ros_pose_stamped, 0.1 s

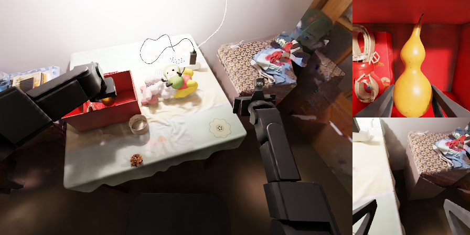R 609 -272 110, 84 -9 -53, -1 -99 16, 99. L 608 307 98, 17 5 -98, 31 -95 0, 51. Base. Camera 217 24 621, 50 0 -86, 1 -100 1
right_pose: {position: {x: 0.6086, y: -0.2716, z: 0.1097}, orientation: {x: 0.874, y: 0.035, z: 0.479, w: 0.072}}
right_gripper: {position: 0.0993}
left_pose: {position: {x: 0.6083, y: 0.3074, z: 0.0982}, orientation: {x: -0.984, y: -0.155, z: -0.091, w: 0.012}}
left_gripper: {position: 0.0505}
base: {forward: 0.0000, left: 0.0000, turn_left: 0.000}

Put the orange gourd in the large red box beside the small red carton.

right_pose: {position: {x: 0.6085, y: -0.2718, z: 0.1095}, orientation: {x: 0.874, y: 0.034, z: 0.479, w: 0.072}}
left_pose: {position: {x: 0.6073, y: 0.3065, z: 0.0913}, orientation: {x: -0.984, y: -0.154, z: -0.089, w: 0.012}}
left_gripper: {position: 0.0446}
